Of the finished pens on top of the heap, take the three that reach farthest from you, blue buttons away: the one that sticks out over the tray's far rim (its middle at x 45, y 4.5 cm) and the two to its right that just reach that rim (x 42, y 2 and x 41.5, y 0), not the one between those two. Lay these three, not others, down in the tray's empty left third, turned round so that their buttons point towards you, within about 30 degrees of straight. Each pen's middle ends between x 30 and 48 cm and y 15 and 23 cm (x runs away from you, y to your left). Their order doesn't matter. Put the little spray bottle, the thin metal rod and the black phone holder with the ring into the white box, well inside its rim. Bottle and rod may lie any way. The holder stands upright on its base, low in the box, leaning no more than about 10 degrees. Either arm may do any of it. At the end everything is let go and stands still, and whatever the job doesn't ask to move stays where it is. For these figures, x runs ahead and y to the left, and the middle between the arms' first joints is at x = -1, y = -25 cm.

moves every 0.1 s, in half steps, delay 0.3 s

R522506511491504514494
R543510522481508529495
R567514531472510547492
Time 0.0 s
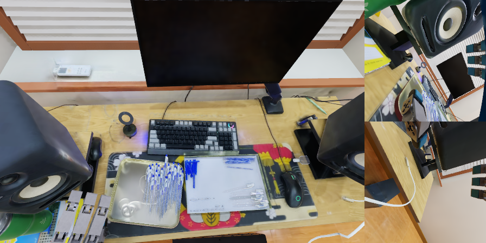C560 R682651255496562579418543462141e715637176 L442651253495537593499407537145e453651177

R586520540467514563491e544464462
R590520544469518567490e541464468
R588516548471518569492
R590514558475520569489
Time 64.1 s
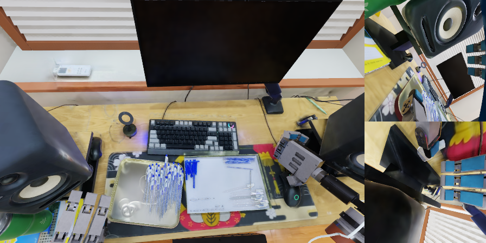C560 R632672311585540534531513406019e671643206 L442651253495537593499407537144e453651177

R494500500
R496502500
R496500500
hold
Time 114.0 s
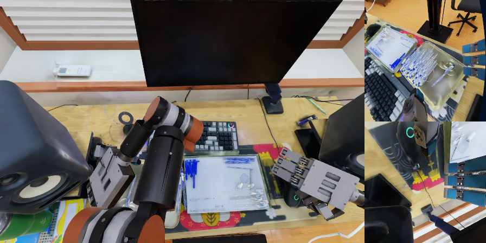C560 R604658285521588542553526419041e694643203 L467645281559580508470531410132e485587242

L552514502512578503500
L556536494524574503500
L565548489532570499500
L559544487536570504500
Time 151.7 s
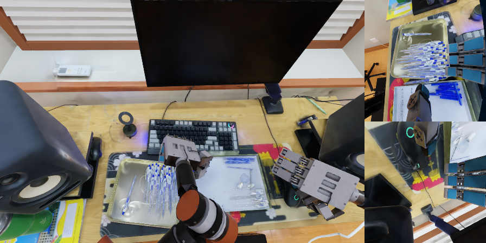C560 R604658285521588542553526419041e694643203 L506664289476581446446535576067e474631216

hold
hold
L500490504
L500480506
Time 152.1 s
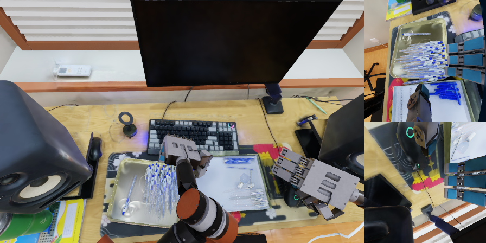C560 R604658285521588542553526419041e694643203 L507664290476581446446535576067e474630217

L496482498506506496500
L492490492512510495500
L485490483518516491500
L479488477525520487500
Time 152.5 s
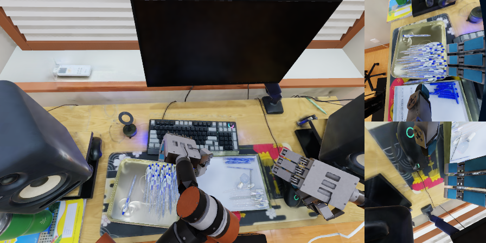C560 R604658285521588542553526419041e694643203 L506661290476581447447535577069e473630217

L475498473525520487510
L473508473525522487510
L475514475523520489525
L467518481520518497521
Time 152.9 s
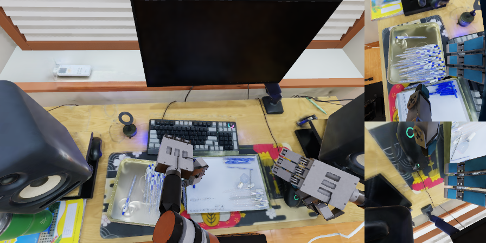C560 R604658285521588542553526419041e694643203 L503658287477590464460525588071e459636211

L476516493512510501535
L492516498502504502528
L500516498500500500522e488488507
L498518500500500500513e486486509
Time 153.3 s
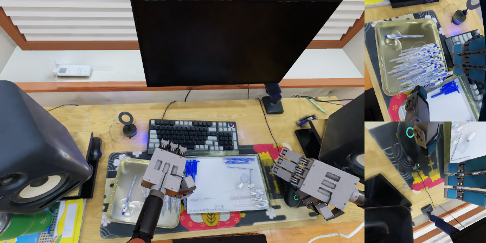C560 R604658285521588542553526419041e694643203 L499661282482597481474514595103e427631211

L496516502500500502506
L500512500
L502506500
Le492490508
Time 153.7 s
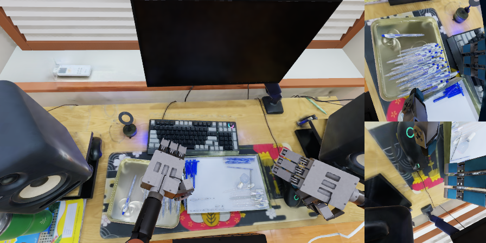C560 R604658285521588542553526419041e694643203 L499664282482597482475513596132e423629211

Le492490508
hold
hold
hold
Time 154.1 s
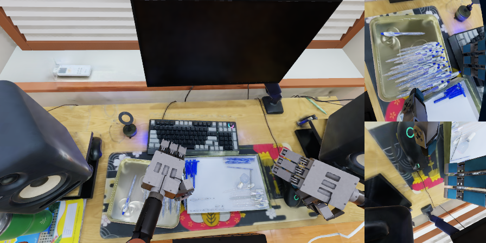C560 R604658285521588542553526419041e694643203 L499665282482597481474514596132e423629211

hold
hold
L500502498
L500504498
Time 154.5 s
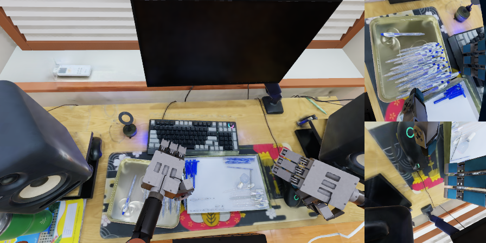C560 R604658285521588542553526419041e694643203 L499665282482596481474514596132e423628212

L500504498
L500504496502500498500e490490506
L500506496e488488507
L498504500
L500502500
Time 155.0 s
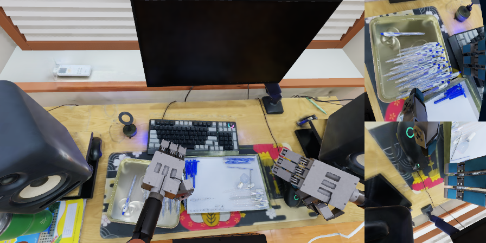C560 R604658285521588542553526419041e694643203 L499666282482597482474513596132e423628212

L500504498
L500504498
L498504498e493486514
L500506498e493484516
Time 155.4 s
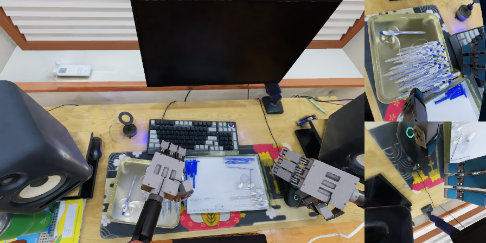C560 R604658285521588542553526419041e694643203 L499667281482597482474513596132e422627212

hold
L500502500
L500504500
L500504500
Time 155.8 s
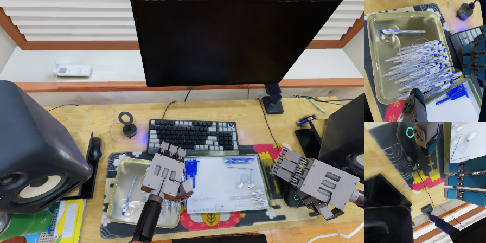C560 R604658285521588542553526419041e694643203 L499668281482597482474513596132e421625214

L500504498e495488512
L500504498e495486514
L498504500
L498504500
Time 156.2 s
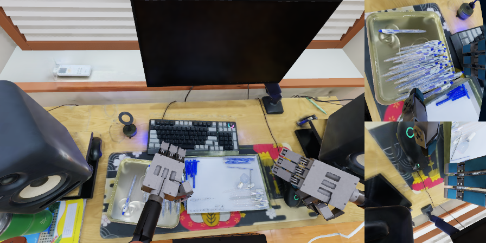C560 R604658285521588542553526419041e694643203 L499669281483597482474513596132e420625214

L500504500
L500504498
Le498490510
Le499490512
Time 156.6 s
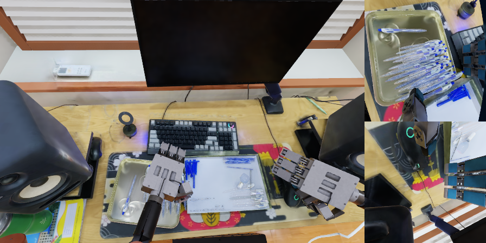C560 R604658285521588542553526419041e694643203 L498669281482597482474513596132e420624215

hold
hold
hold
hold
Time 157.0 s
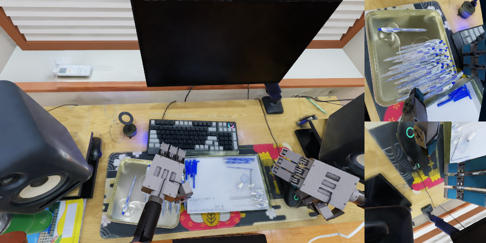C560 R604658285521588542553526419041e694643203 L499670281482597482474513596133e419622216

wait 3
L502500500500496498500
L504500500500494498500
L506502498500496498500
L506500498500496496500
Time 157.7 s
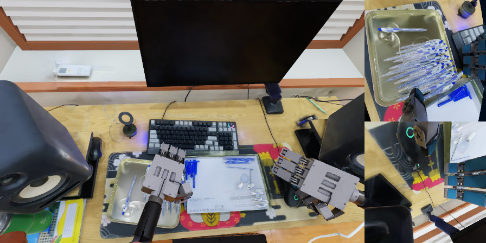C560 R604658285521588542553526419041e694643203 L499670281483597482474513596133e420623216

Le502492510
L502500500498496498500e503492512
L504500502500494498500
L506500500500494496500
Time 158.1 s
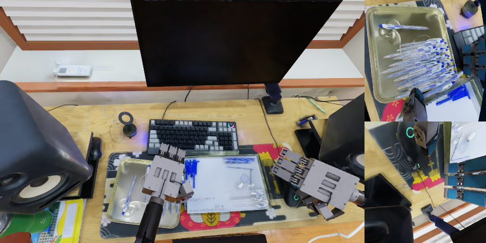C560 R604658285521588542553526419041e694643203 L499670280485597482471514595133e421624216

L504502498500494496500
L504502498500494496500
L506502498498494498500e507496512
L506500500498494498500e509492514
